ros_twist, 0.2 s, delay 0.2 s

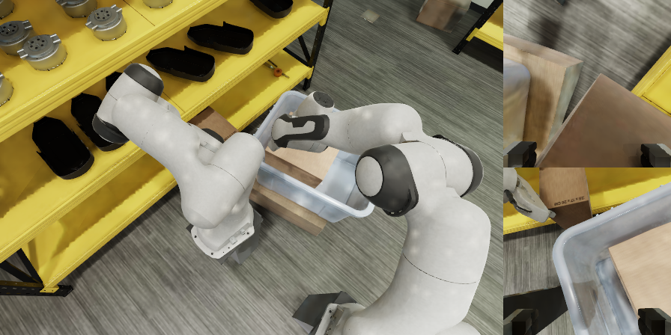R 339 306 442, -18 25 -95, 97 -13 -22, 76. L 188 593 233, 34 3 -94, -48 86 -15, 76. Camera -146 26 1377, 31 29 -91, 68 -73 0

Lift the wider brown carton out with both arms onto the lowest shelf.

right_twist: {linear: {x: 0.056, y: -0.150, z: -0.203}, angular: {x: 0.05, y: 0.09, z: -1.32}}
right_gripper: {position: 0.076}
left_twist: {linear: {x: 0.101, y: 0.061, z: -0.001}, angular: {x: 0.08, y: -0.20, z: 0.09}}
left_gripper: {position: 0.075}
